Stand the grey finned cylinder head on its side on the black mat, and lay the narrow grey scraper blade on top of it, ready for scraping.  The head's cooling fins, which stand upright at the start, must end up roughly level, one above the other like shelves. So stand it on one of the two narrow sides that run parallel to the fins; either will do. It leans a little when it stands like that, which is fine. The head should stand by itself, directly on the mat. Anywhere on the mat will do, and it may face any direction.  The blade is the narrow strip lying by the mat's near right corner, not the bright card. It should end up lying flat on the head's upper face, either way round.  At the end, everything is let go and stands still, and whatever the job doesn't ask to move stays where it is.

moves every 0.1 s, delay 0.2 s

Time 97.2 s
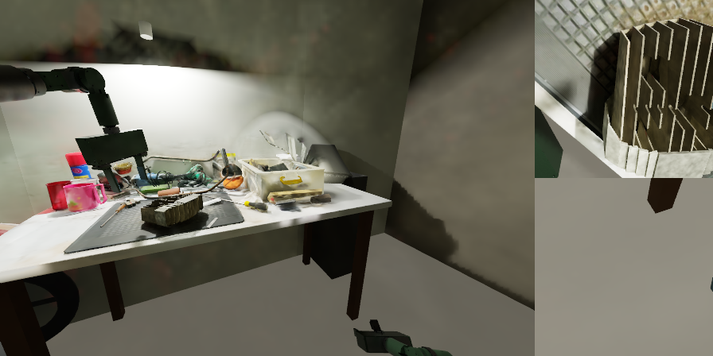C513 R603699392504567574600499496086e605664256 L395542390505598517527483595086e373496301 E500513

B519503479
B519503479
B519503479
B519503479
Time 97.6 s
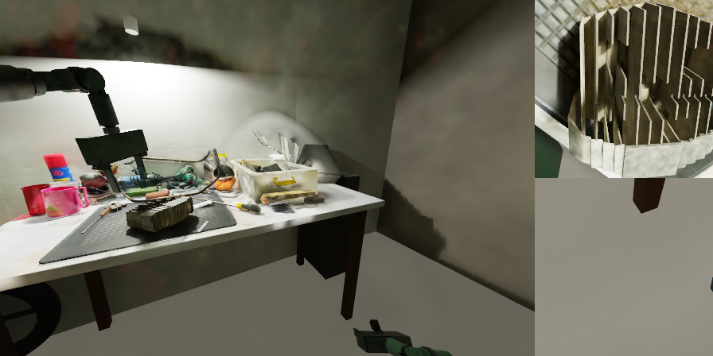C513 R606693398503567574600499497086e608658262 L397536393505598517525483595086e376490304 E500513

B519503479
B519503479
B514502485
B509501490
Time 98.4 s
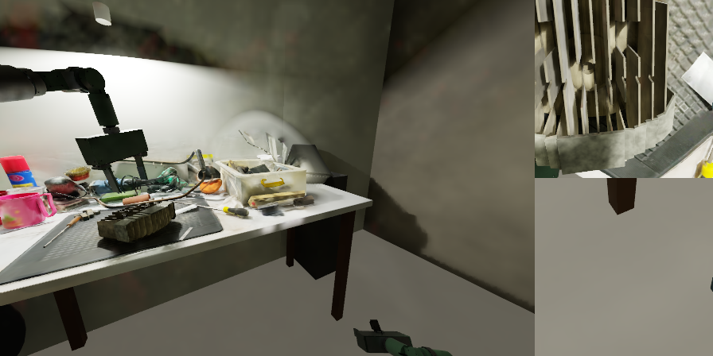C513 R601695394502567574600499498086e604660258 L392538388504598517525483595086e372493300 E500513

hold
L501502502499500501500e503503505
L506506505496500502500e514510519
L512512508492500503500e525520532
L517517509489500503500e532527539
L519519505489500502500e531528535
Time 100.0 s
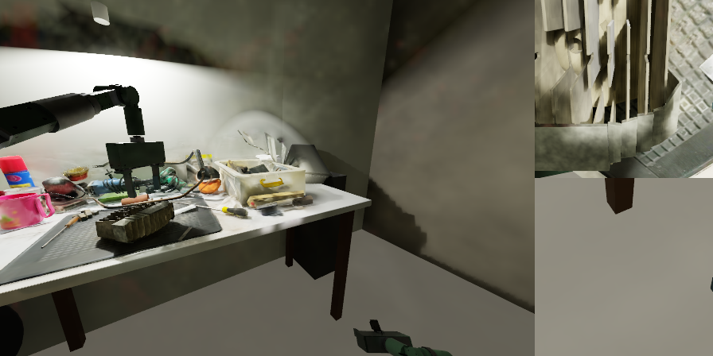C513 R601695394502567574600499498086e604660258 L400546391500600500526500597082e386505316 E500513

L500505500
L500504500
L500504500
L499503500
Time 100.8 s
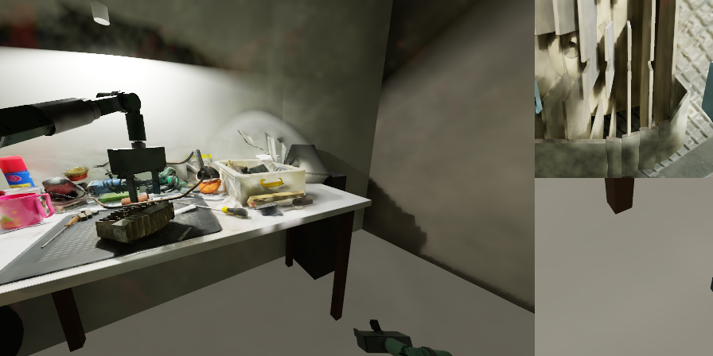C513 R601695394502567574600499498086e604660258 L400550391500600499526501597075e383505315 E500513

L500504500
L500504500
L500504500
L499502500
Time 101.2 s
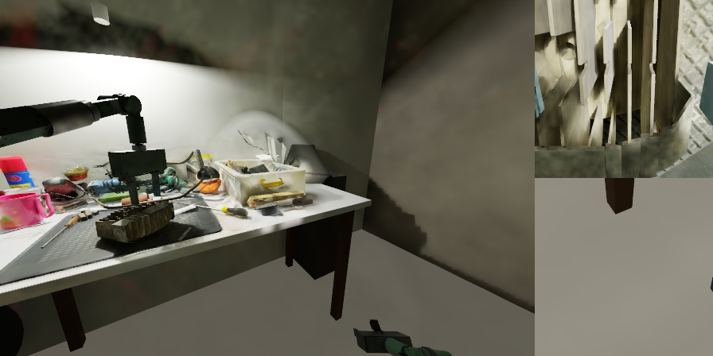C513 R601695394502567574600499498086e604660258 L400552391500600499526501597074e382505315 E500513

hold
hold
hold
hold
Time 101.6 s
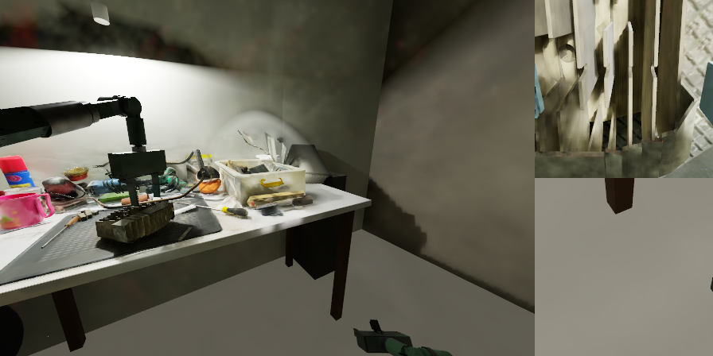C513 R601695394502567574600499498086e604660258 L400553391500600499526501597074e381505315 E500513

L500502500
L499504500
L498503500500499500500
L499503500
L500504500
L500504500
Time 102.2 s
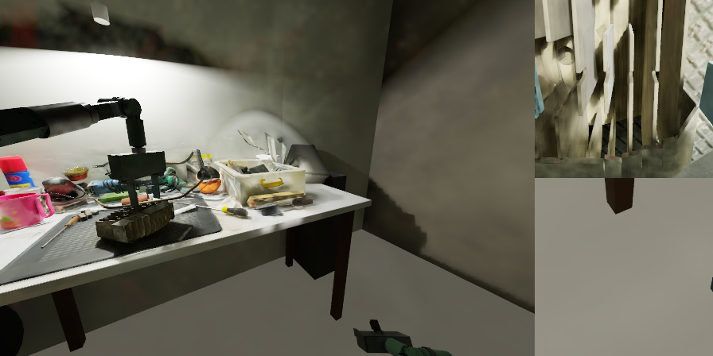C513 R601695394502567574600499498086e604660258 L400554391500600499525501597074e381505315 E500513

L500504500
L500504500
L499504500
L500504500
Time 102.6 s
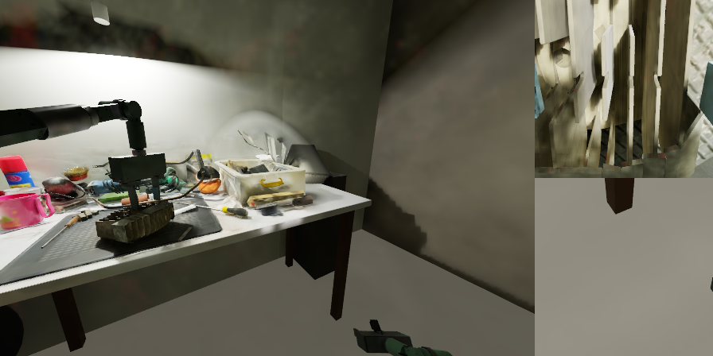C513 R601695394502567574600499498086e604660258 L400556391500600499525501597074e380505314 E500513

L500504500
L500505500
L500505500
L500504500
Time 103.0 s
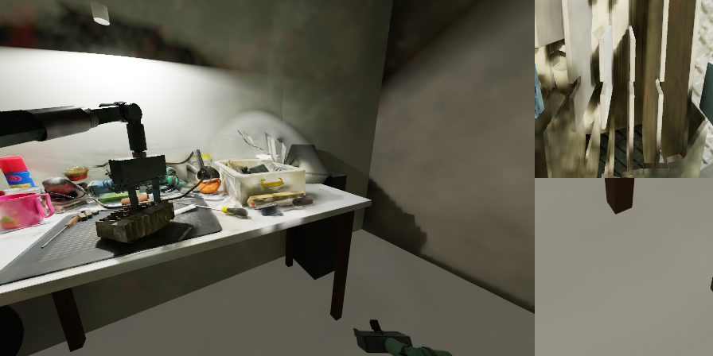C513 R601695394502567574600499498086e604660258 L400558391500600499525501597074e379505314 E500513

L500504500
L500504500
L500504500
L500505500
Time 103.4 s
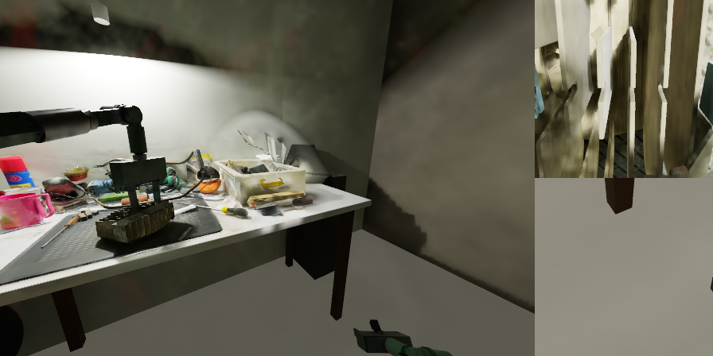C513 R601695394502567574600499498086e604660258 L400559391500600499525501597074e378505314 E500513

L500505500
L500504500
L499504500
L499504500
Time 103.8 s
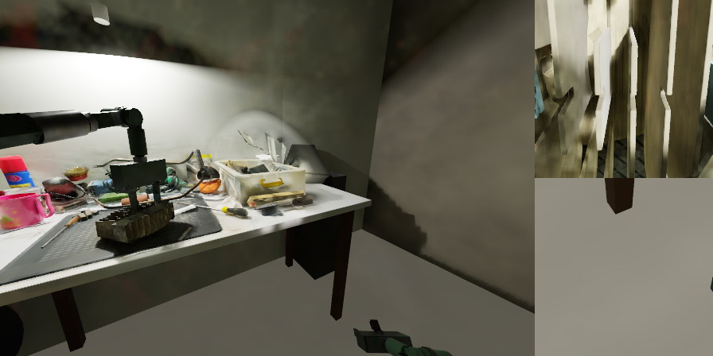C513 R601695394502567574600499498086e604660258 L400561391500600500525500597074e377505314 E500513

L500505500
L500504500
L500501500
hold
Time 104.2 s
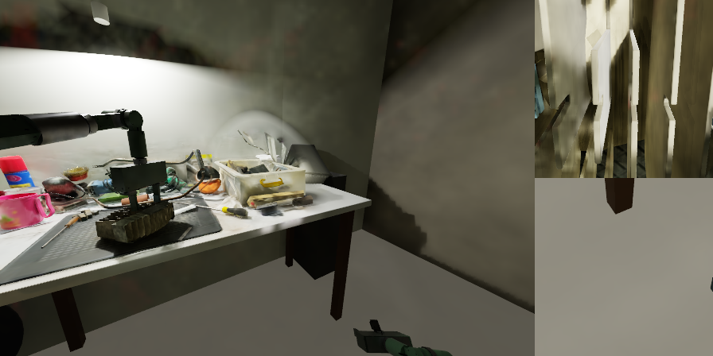C513 R601695394502567574600499498086e604660258 L399562391500600500525500597074e376506314 E500513

hold
hold
L500501500500500500460
L500500500500500500460
L500500500500500500460
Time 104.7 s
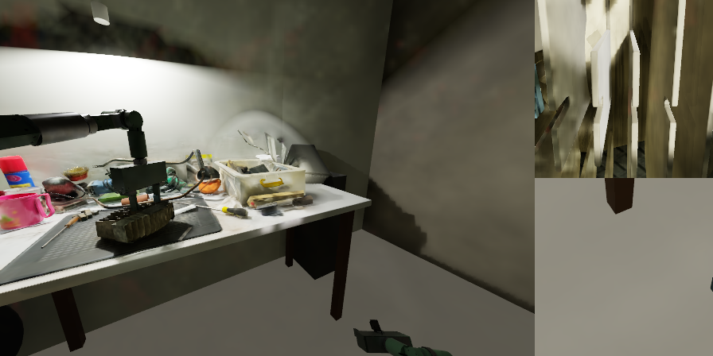C513 R601695394502567574600499498086e604660258 L399562391500600499525501597067e376506314 E500513

L500500500500500500460
L500500500500500500460
L499487499502499500490
L499475498504497499490
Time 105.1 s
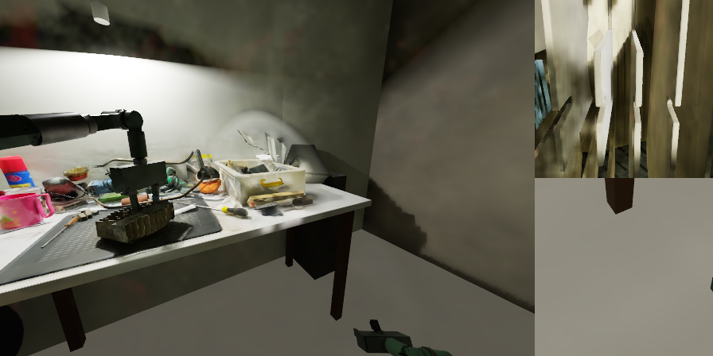C513 R601695394502567574600499498086e604660258 L399562391500600499525501597067e375505312 E500513

L497476497510495498490
L496480496514492498490
L494481495515492498490
L494483495515492497490
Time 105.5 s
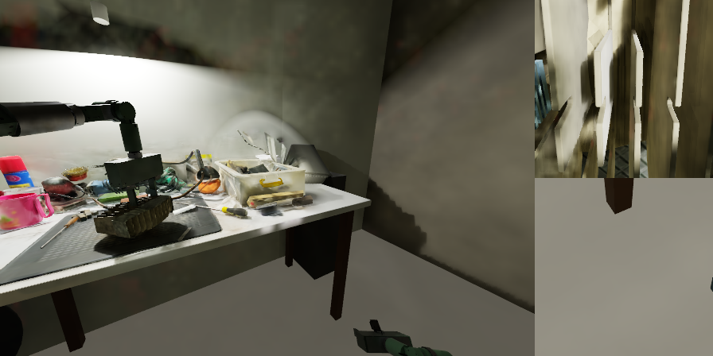C513 R601695394502567574600499498086e604660258 L398555390500599512517488598067e370500305 E500513

L494485495516492497490
L494485495516492498490
L494484496516492498490
L494486496516492499490
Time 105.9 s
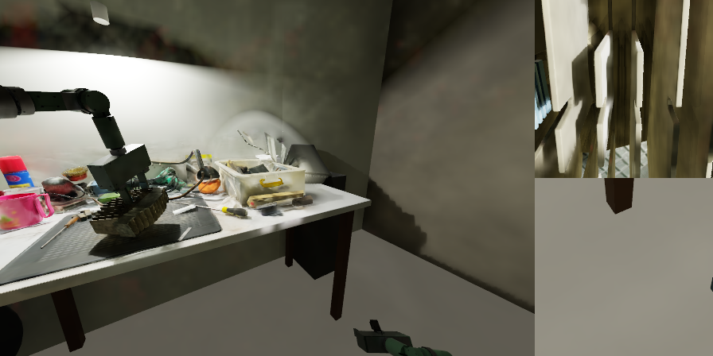C513 R601695394502567574600499498086e604660258 L396549388500594535504465594067e358495290 E500513

L493487495516492500490
L493488495516492500490
L493489495516492501490
L493489495516493502490
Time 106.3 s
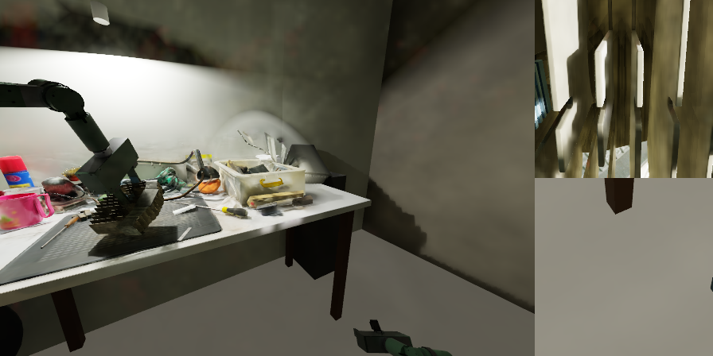C513 R601695394502567574600499498086e604660258 L393545386495583555492445583067e350492277 E500513

L492490495516493502490
L492490495516492502490
L492491495516492503490
L492491495516492503490
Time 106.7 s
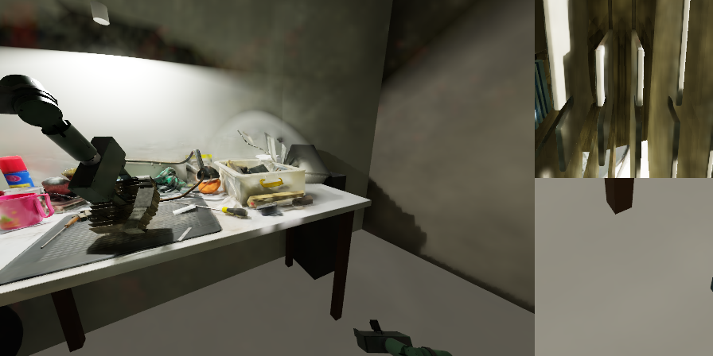C513 R601695394502567574600499498086e604660258 L390543383485568572483427566067e348489267 E500513

L492492494516493504490
L492493494515493505490
L492493494515492505490
L492493494516492505490
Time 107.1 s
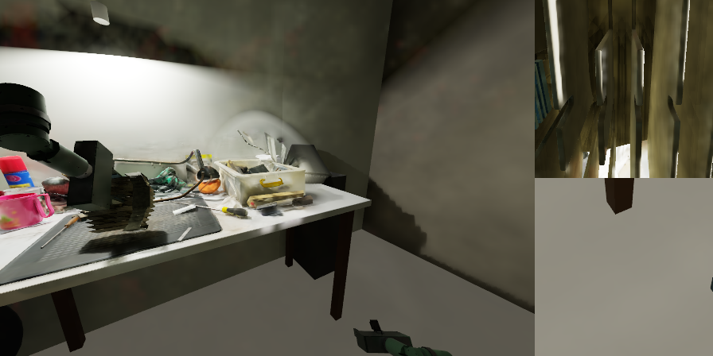C513 R601695394502567574600499498086e604660258 L386541381473549583480413545067e352484262 E500513

L492494494515492505490
L492494495514493504490
L496496498509496503490
L496499498509495503490
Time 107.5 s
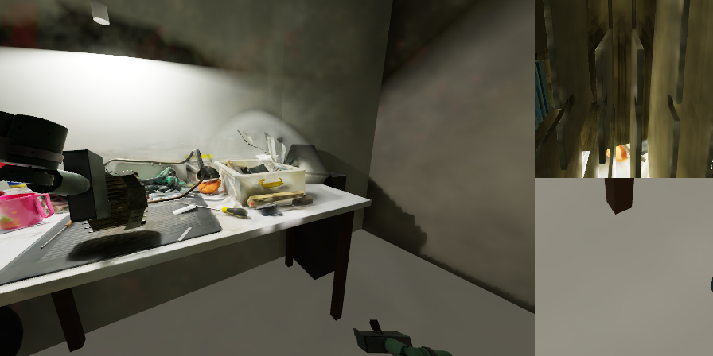C513 R601695394502567574600499498086e604660258 L383539378460528587481404522067e359481264 E500513

L495500497513493503490
L497500498509496503490
L499501500505498502490
L499502500504498501490
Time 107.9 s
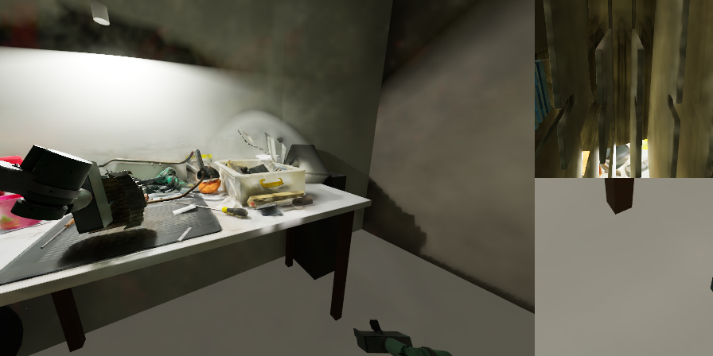C513 R601695394502567574600499498086e604660258 L381540377453515587484402508067e364480270 E500513

L500503500504498501490
L500503500504498501490
L500502500504498502490
L500501500504498501490
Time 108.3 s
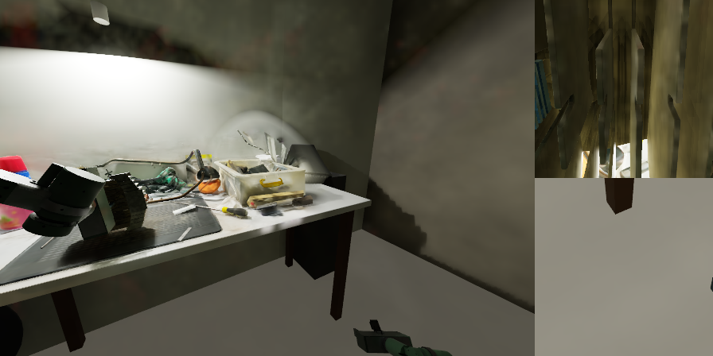C513 R601695394502567574600499498086e604660258 L381542377451510586485401503067e367480275 E500513

L500501500503499501490
L500501500503499501490
L500501500
L500501500
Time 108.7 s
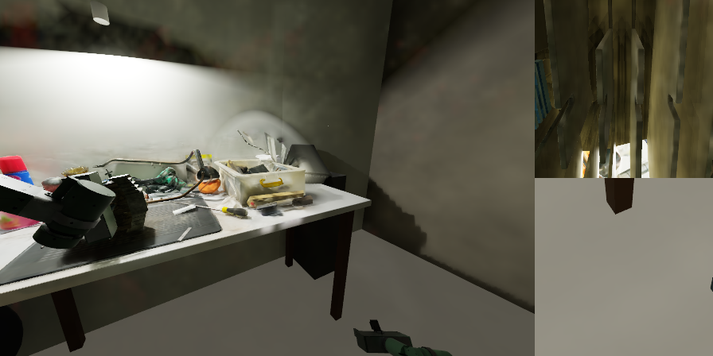C513 R601695394502567574600499498086e604660258 L381543377448506585486401499067e370481280 E500513

L500501499
L501501499
L501501499
L500502499
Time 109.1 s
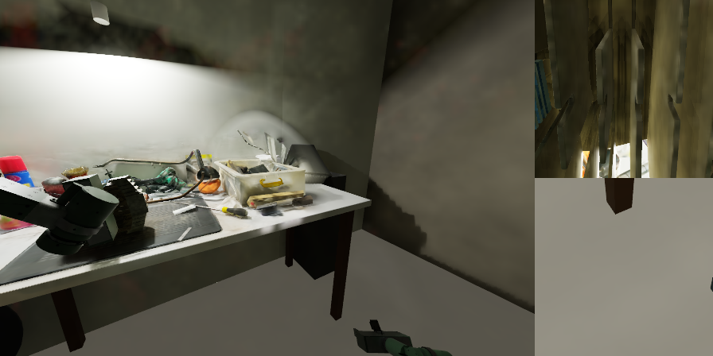C513 R601695394502567574600499498086e604660258 L381544376448505585487401498067e371482281 E500513

L500502500
hold
hold
hold
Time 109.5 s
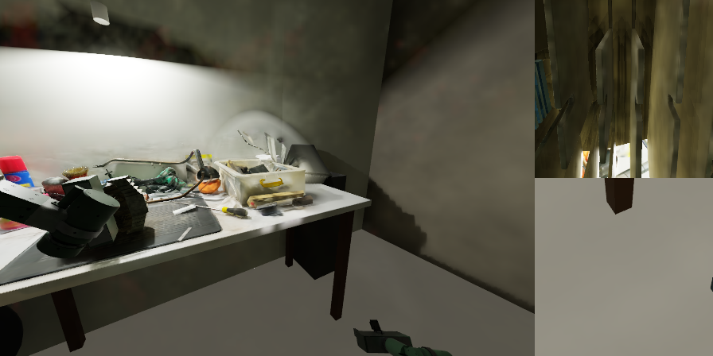C513 R601695394502567574600499498086e604660258 L381544376448504585487401496067e371482282 E500513

hold
L500500500
L500502500
L500501500500500500514
L500499500500500500506
L503499495
L506501489
L506501488
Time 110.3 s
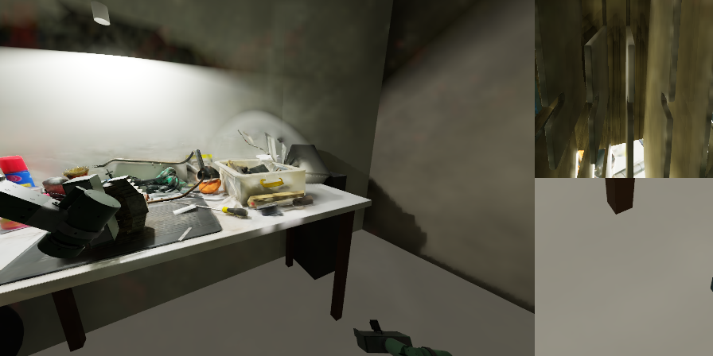C513 R601695394502567574600499498086e604660258 L382544376448503586487401496074e372482282 E500513

L507500488
L507500488
L506500488
L507500488
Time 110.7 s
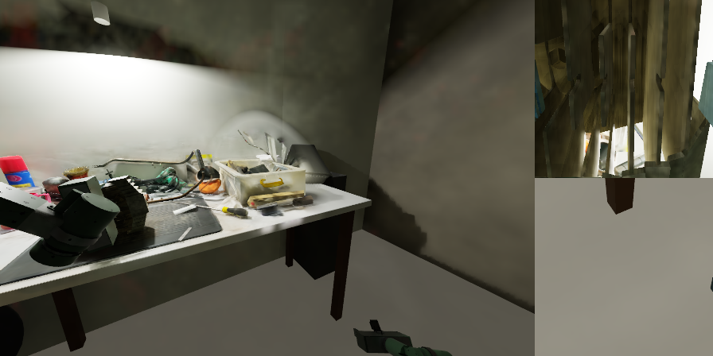C513 R601695394502567574600499498086e604660258 L385544371448503586487401496073e374480280 E500513

L519489487495497494500
L530478485491493488500
L534472484491493485500
L534473483491493485500e509490477
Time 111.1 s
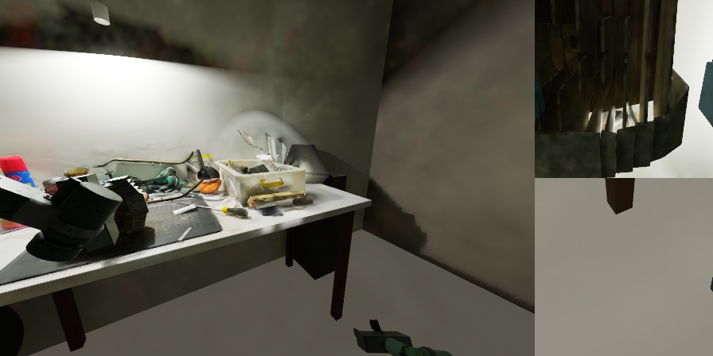C513 R601695394502567574600499498086e604660258 L393539365444514582478402502073e377476275 E500513

L518487489495495492500
L505497498
hold
hold
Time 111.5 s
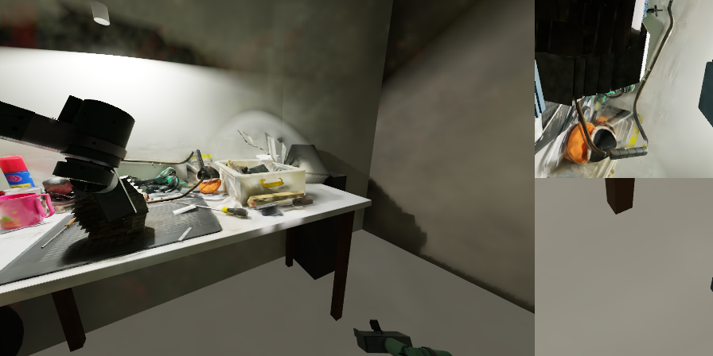C513 R601695394502567574600499498086e604660258 L402531361442526577466406507073e380473267 E500513

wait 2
L500504500498499498500e498501502
L500511503496496494500e499504509
L501520507493492489500e500507519
L504529509489489484500e500510527
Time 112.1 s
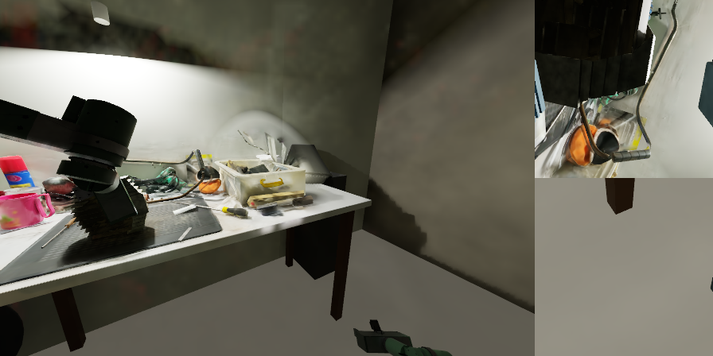C513 R601695394502567574600499498086e604660258 L402533361441531575462408508073e381474270 E500513

L510537510485487479500e500514534
L517542509483485476500e501518538
L524542509482484474500e502521541
L531542508480485472500e501525542
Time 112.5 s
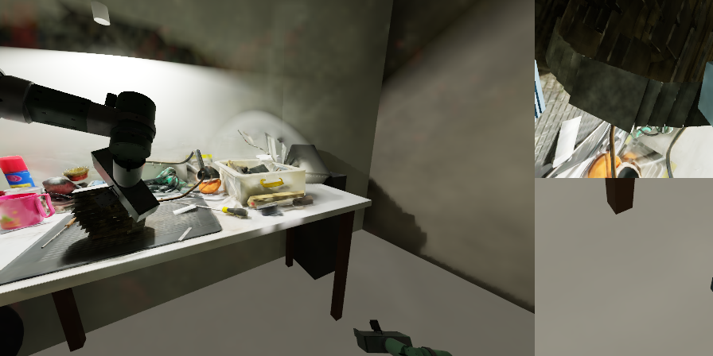C513 R601695394502567574600499498086e604660258 L406548365443562553434427515073e381479283 E500513

L537538509480485471500e501528541
L540530510482486472500e502528538
L539522511484488474500e501528534
L536515511486490476500e501527529
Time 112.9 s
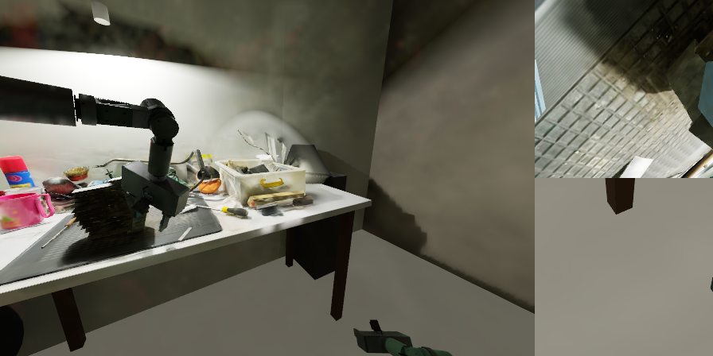C513 R601695394502567574600499498086e604660258 L421563369469593520407466512073e381490299 E500513

L529510511489492480500e501523523
L522506510492494485500e501518517
L513504506495497491500e501511511
L504502502498499497500e500504504
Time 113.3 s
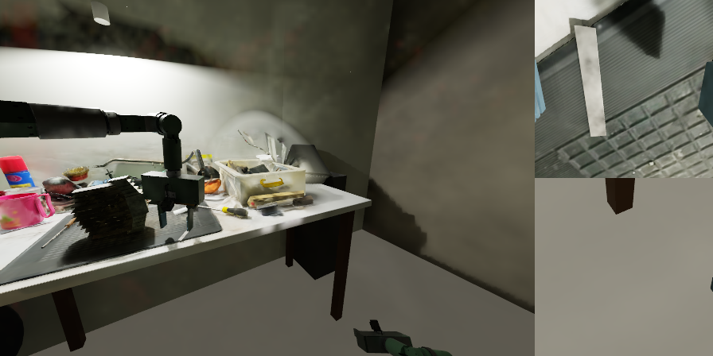C513 R601695394502567574600499498086e604660258 L434567374497600502400497503073e381499309 E500513

hold
hold
hold
hold
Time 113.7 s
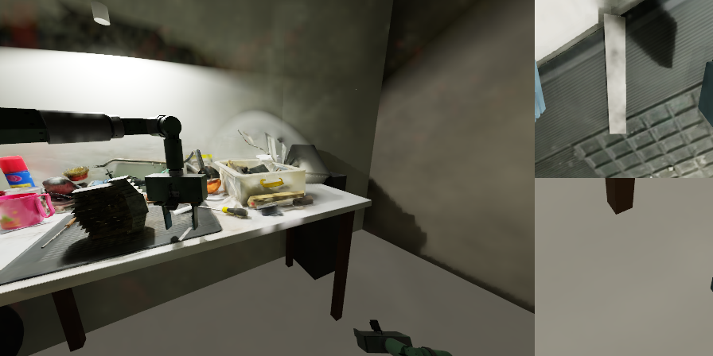C513 R601695394502567574600499498086e604660258 L435568374500600500400500502073e382501311 E500513

L501501501500500500460
L501503501500499500460
L501504501500499500470
L501504501500500500488
L501504501500499500494
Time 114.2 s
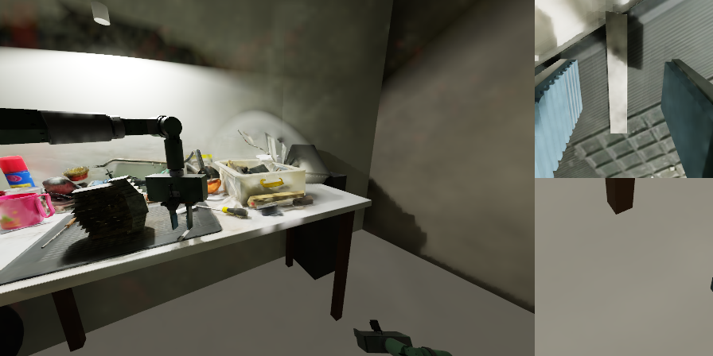C513 R601695394502567574600499498086e604660258 L436568375500600500400500502031e382501312 E500513

L501504502
L501504502
L501505501
L501504501
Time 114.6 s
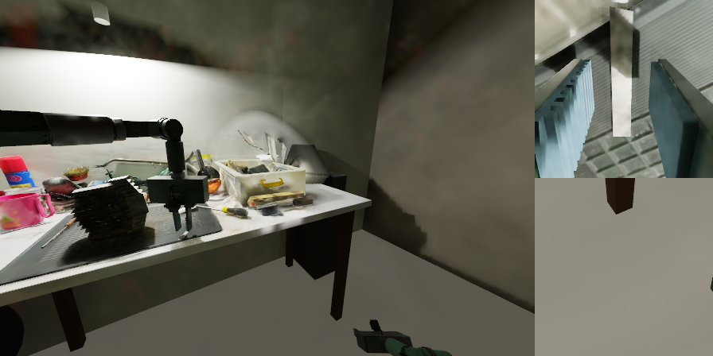C513 R601695394502567574600499498086e604660258 L436570375500600500400500501026e382501312 E500513

L500503501
L500504500
L500504500
L500504500
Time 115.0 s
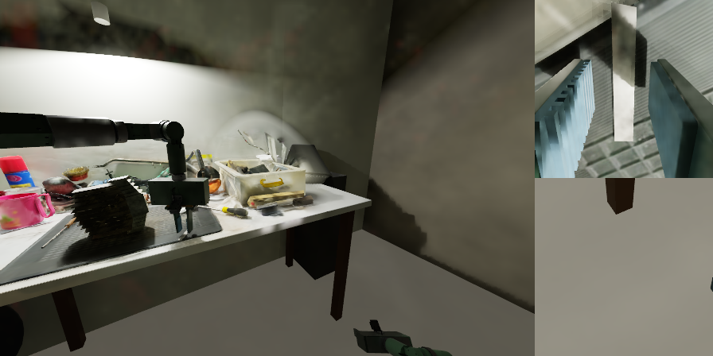C513 R601695394502567574600499498086e604660258 L437571375500600500400500501026e382502313 E500513

L500505500
L500505500
L500504500
L500504500
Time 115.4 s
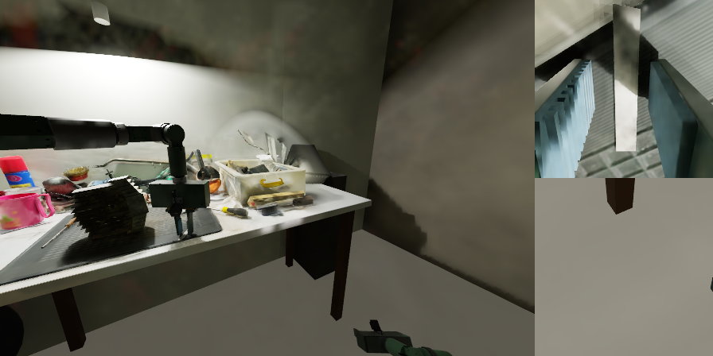C513 R601695394502567574600499498086e604660258 L437573375500600500400500501026e382502313 E500513

L500505501
L500505501
L500500500
L500500500
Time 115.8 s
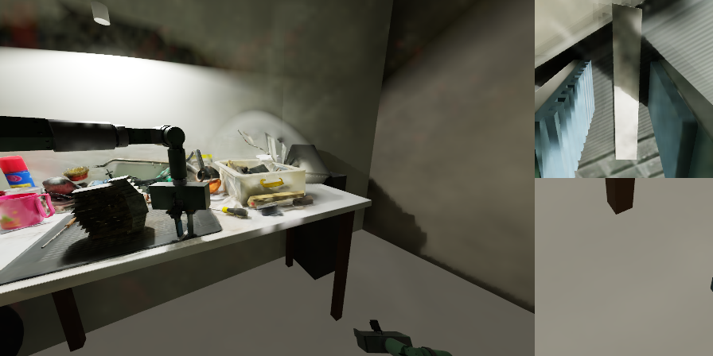C513 R601695394502567574600499498086e604660258 L437574375500600500400500501026e382503313 E500513

L500501500
L500499500
L500499500
hold
L500500500500500500474
L500500500500500500474
L500500500500500500490
L500500500500500500491
